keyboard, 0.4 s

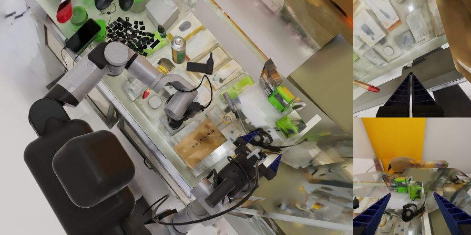R 307 1093 126, 73 24 64, 67 -1 -75, 103. L -31 1349 263, -12 99 -4, 18 -1 -98, 7. Camera 1379, 0 98 20, 100 0 0

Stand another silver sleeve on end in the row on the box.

L> d15 r39 s34 k1 e7 l14 x7
